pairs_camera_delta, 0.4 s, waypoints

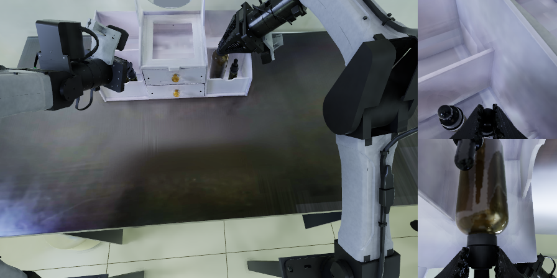R 38 -226 587, -70 25 66, -4 92 -39, 22. L -205 -182 603, 33 -40 86, 90 40 -16, 10. Camera 567, 5 -44 -90

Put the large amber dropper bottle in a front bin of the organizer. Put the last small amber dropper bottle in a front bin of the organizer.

R: position x=-2 y=+9 z=+14 rotation rx=-2.4 ry=+2.1 rz=-1.2 grip=-22 | L: position x=-2 y=+6 z=+14 rotation rx=+1.5 ry=-0.2 rz=-0.3 grip=-10
